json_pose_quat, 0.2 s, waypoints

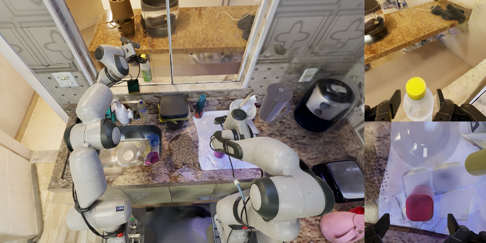R 390 -306 365, 12 1 -99, 15 -99 1, 89. L 887 167 602, 63 -45 -64, -58 -81 0, 58. Camera -153 -37 1456, 54 -2 -84, -6 -100 -1
{"right": {"position": [0.390, -0.306, 0.365], "rotation": [0.002, -0.995, -0.076, -0.060], "gripper": 0.089}, "left": {"position": [0.887, 0.167, 0.602], "rotation": [0.130, 0.862, -0.276, 0.405], "gripper": 0.058}}

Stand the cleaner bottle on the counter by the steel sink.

{"right": {"position": [0.391, -0.305, 0.363], "rotation": [0.004, -0.995, -0.076, -0.059]}, "left": {"position": [0.891, 0.165, 0.602], "rotation": [0.131, 0.863, -0.273, 0.404]}}
